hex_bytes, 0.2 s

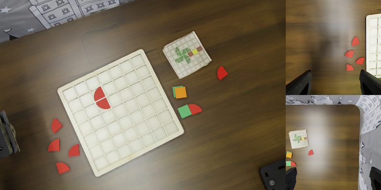R 291 455 241, -17 90 39, 94 3 35, 90. L -258 577 27, -6 98 19, 94 -1 34, 58. Camera 757, 0 99 17, 100 0 0

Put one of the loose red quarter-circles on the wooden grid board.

8008008008008008000007C68D692B80D7767F46EC
